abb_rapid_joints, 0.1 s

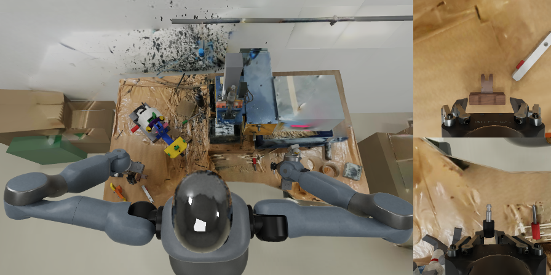R joints -53 -9 -18 130 -65 17 -38, 293 -371 48, 33 -4 -94, 10 100 -1, 19. L joints -84 -19 157 -122 -10 20 41, 253 370 20, 0 0 -100, -97 24 0, 75. Camera -16 -15 1283, 36 1 -93, -1 -100 -1
T_ROB_R: MoveAbsJ [-52.9,-9.5,-18.5,130.5,-65.3,17.1,-37.6], vmax, fine, tool0;
T_ROB_R: g_MoveTo 19.2;
T_ROB_L: MoveAbsJ [-84.4,-18.8,156.7,-121.6,-9.5,19.7,40.8], vmax, fine, tool0;
T_ROB_L: g_MoveTo 75.3;

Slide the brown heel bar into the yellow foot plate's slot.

T_ROB_R: g_MoveTo 3.2;
T_ROB_L: MoveAbsJ [-83.0,-17.6,155.3,-121.1,-8.2,19.8,41.4], vmax, fine, tool0;
T_ROB_L: g_MoveTo 76.2;
